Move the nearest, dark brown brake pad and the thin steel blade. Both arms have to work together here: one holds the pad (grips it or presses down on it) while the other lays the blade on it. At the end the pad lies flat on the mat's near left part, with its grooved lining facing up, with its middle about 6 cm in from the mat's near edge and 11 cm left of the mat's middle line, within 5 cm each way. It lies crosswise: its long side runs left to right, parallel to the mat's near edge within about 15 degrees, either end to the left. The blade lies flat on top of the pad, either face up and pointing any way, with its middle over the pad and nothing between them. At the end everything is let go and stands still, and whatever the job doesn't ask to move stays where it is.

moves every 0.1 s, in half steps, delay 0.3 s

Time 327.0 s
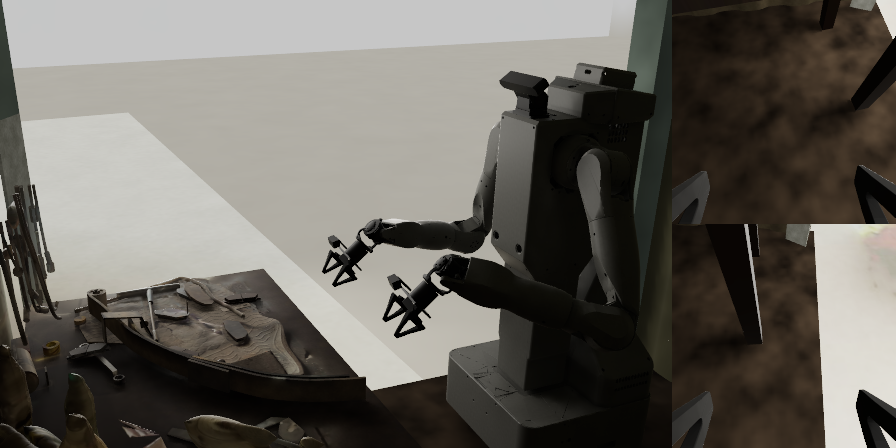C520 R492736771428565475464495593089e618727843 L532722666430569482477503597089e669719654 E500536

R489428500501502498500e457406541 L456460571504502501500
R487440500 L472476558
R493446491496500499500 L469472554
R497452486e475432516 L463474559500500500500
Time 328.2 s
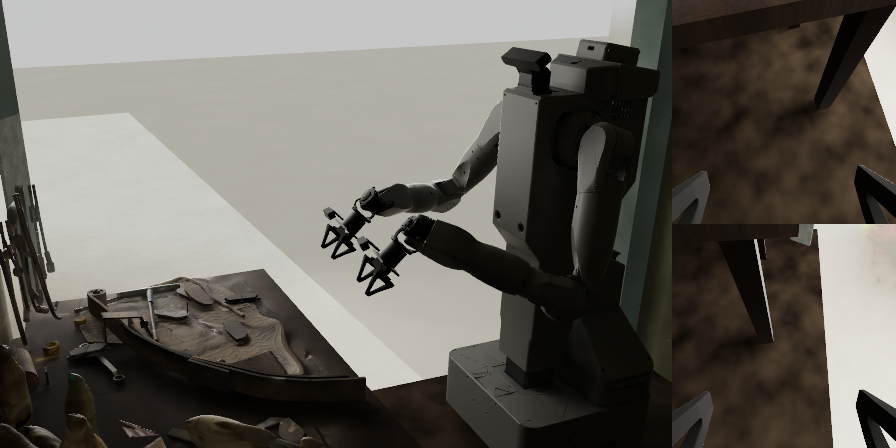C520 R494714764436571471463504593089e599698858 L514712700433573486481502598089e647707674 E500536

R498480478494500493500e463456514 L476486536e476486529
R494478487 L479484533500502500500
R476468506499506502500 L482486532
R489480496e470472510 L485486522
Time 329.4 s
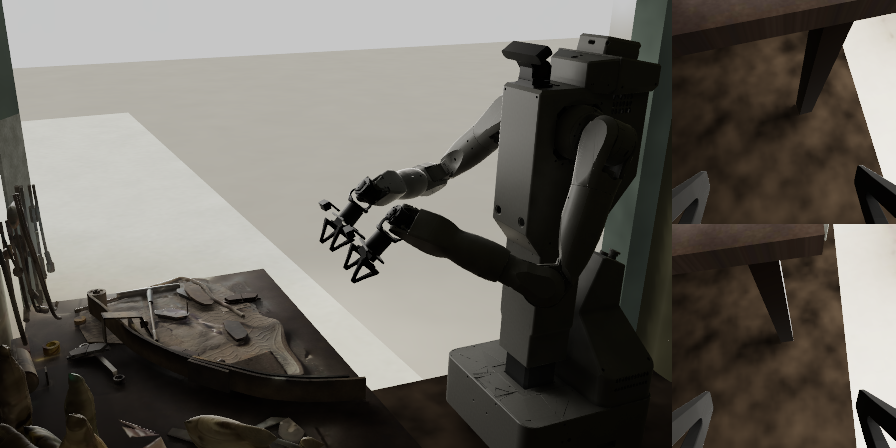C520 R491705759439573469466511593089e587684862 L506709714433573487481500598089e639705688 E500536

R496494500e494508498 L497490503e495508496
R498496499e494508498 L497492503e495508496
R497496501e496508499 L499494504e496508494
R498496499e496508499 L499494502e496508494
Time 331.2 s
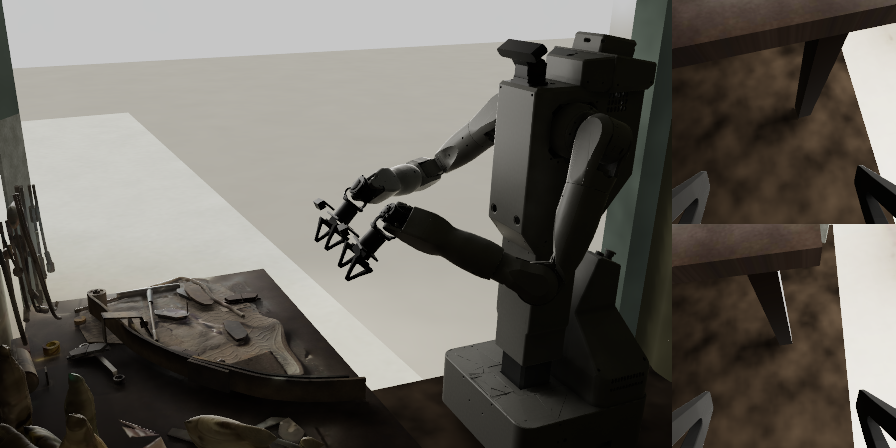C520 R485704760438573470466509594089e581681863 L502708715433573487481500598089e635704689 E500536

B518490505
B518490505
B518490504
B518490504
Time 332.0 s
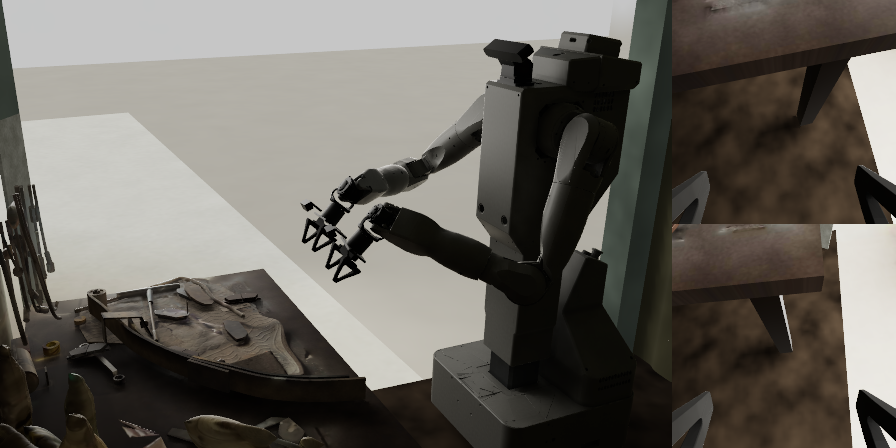C520 R476704757439573469464509593089e569681862 L493708712433573486480500598089e626704689 E500536

B518490504
B518490504
B518490504
B518490505
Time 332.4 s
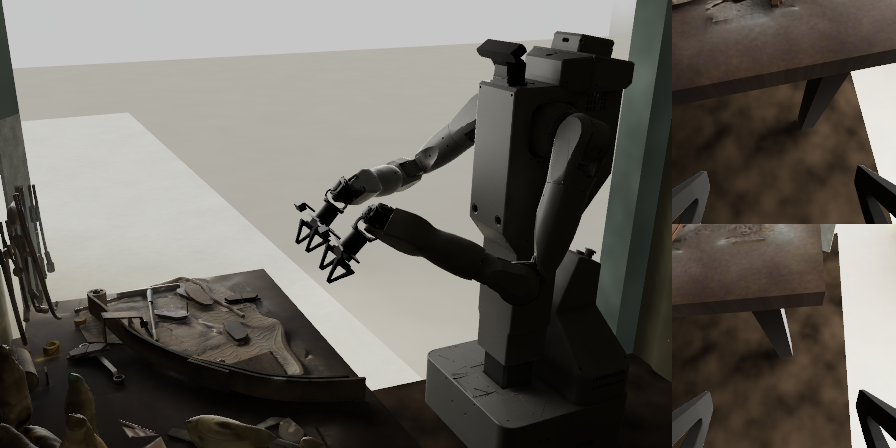C520 R471704756439573468463509593089e563681862 L488708711434573485479500598089e622704689 E500536

B518490505
B518490505
B518490505
B518489505
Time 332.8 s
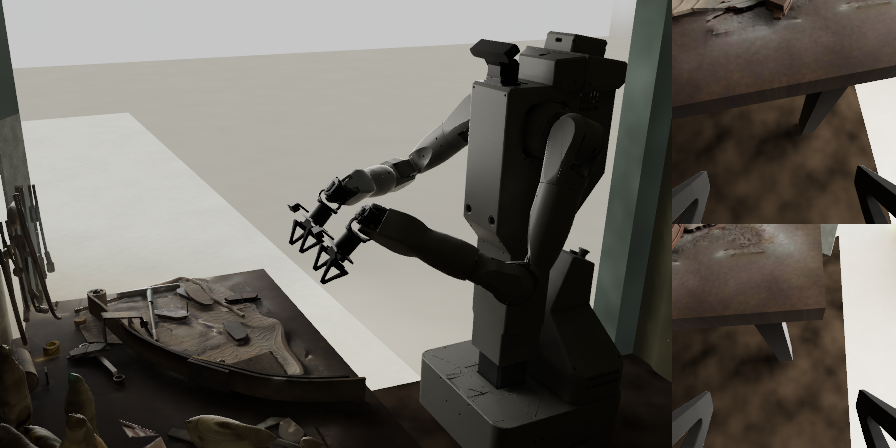C520 R466704754439573468463509592089e557681861 L484708709434573485478500597089e618704689 E500536

B518489504
B518489504
B518490504
B518490505
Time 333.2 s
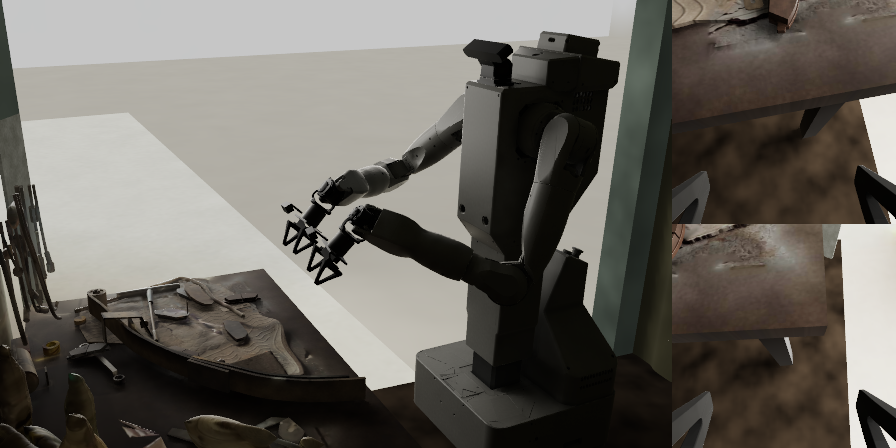C520 R461704752440573467462509592089e551681860 L480708708434573484477500597089e614704689 E500536

B518490505
B518490505
B518490505
B518490505
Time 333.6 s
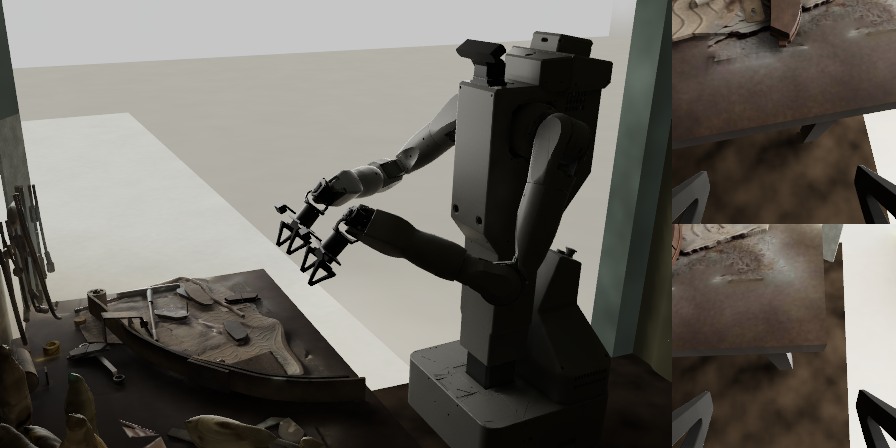C520 R455704750440573467461509591089e545681860 L475708706434573483476500597089e609704689 E500536

B518490505
B518489504
B518489504
B518489504
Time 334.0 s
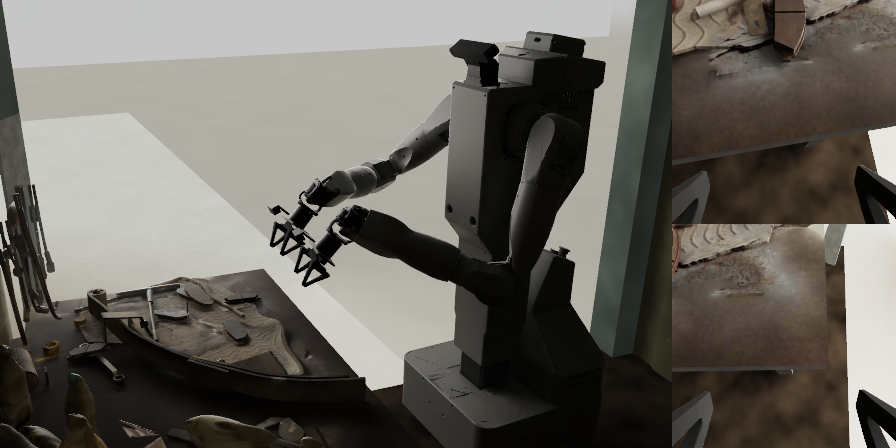C520 R451704749440573466460509591089e540681859 L471708705434573483475500597089e605704688 E500536

B518490505
B518490505
B518490505
B517490505
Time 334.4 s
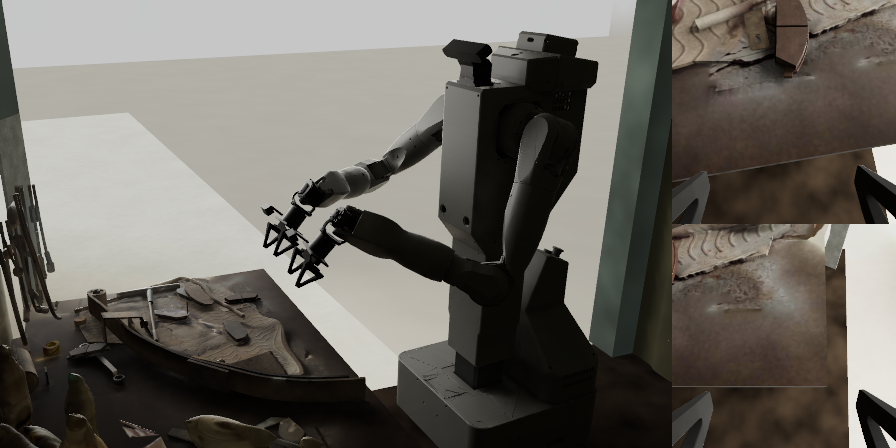C520 R446704747441573465459509591089e533681858 L466708703434573482474500597089e600704688 E500536

B517490504
B517490504
B518490504
B518489505
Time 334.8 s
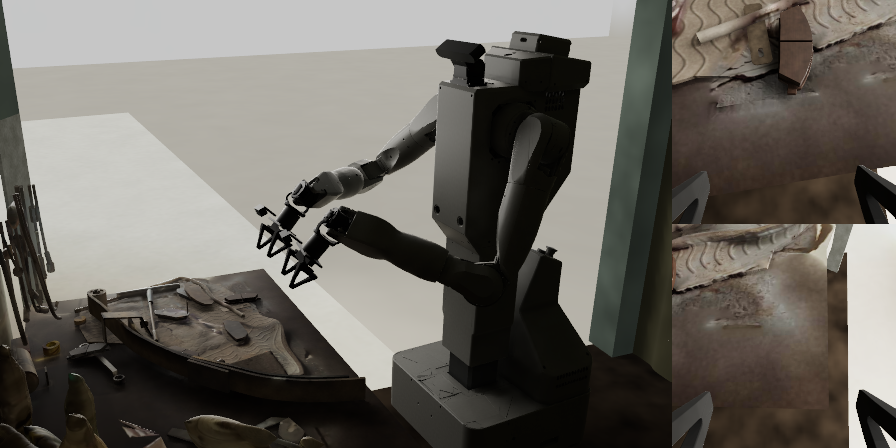C520 R441704745441573465458509590089e527681857 L461708701435573481473500596089e596704688 E500536

B518489505
B518489505
B518490505
B518490504
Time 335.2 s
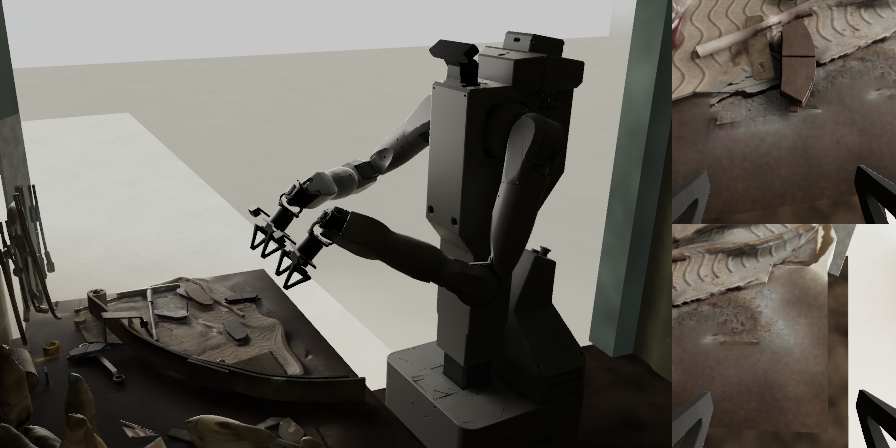C520 R437704744441573464457509590089e522681856 L458708700435573481472500596089e592704688 E500536

B518490505
B518490505
B518490505
B518490505
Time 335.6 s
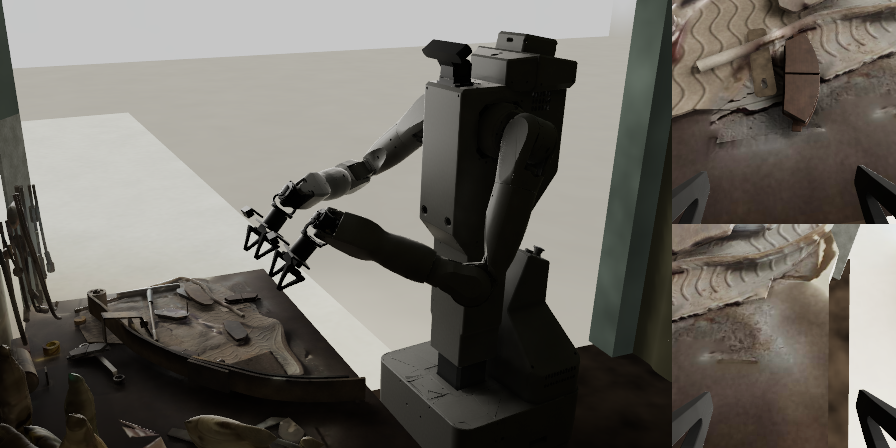C520 R432704742442573464456509589089e516681855 L453708698435573480471500596089e588704687 E500536

B518489504
B518489504
B518489504
B513492503
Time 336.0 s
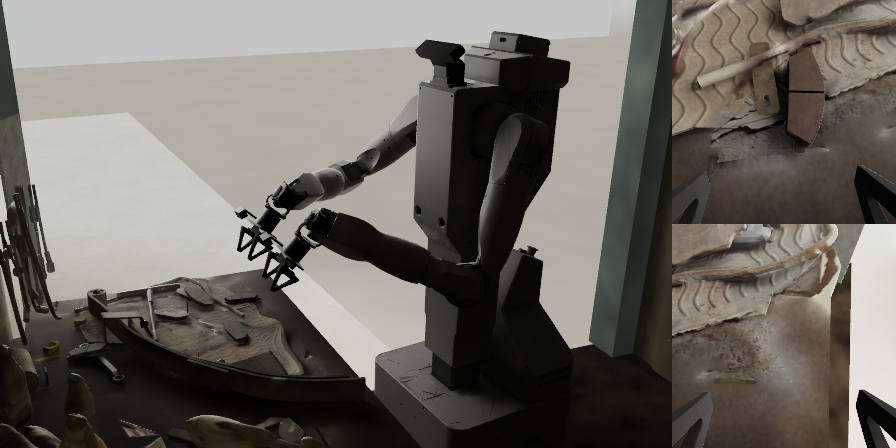C520 R427704740442573463455509589089e510681854 L449708696435573479470500595089e584704687 E500536

B508494502
B504496501
hold
hold
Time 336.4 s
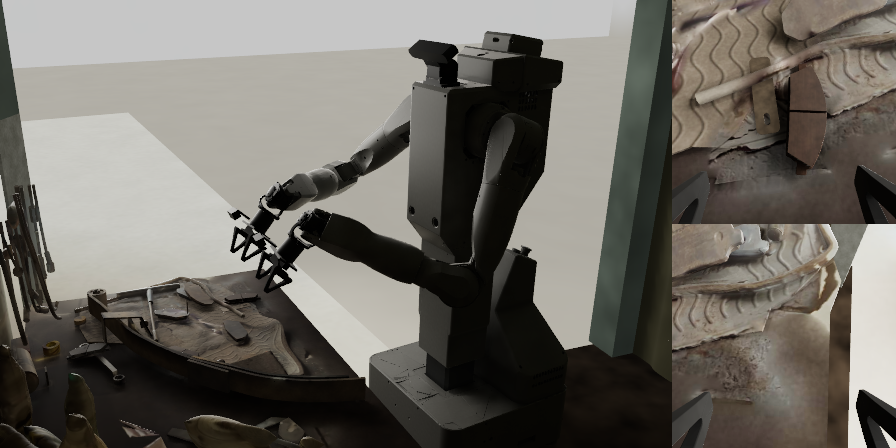C520 R423703738442573463455509589089e505681853 L444707695435573479469500595089e580704686 E500536

hold
L483512507502504501469
L467522512502506501469
L474518506500504500481
L478512499
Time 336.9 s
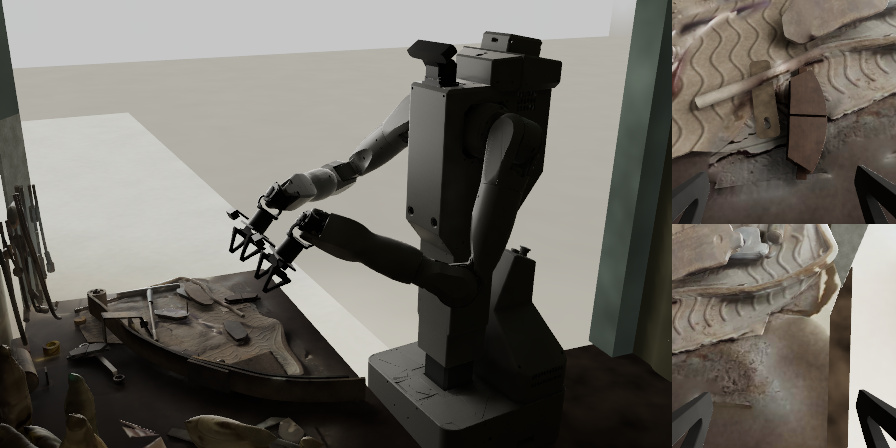C520 R422703738442573463455509589089e504680853 L444708695435573480470500595083e579703686 E500536

L478512504500502500500
L477516506e482482479
L485506503e487484477
L491506500
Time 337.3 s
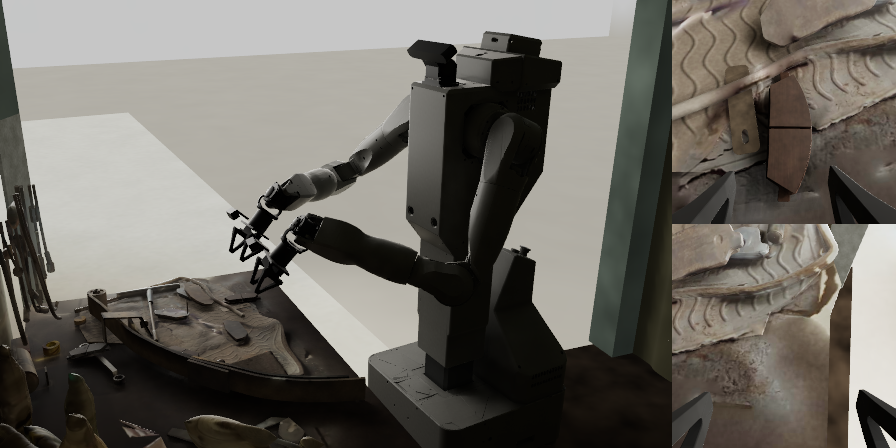C520 R422703738442573463455509589089e504680853 L438713697435574482473499596057e576702684 E500536

L496508486
L499514493
L502516496
L500516500e502494483
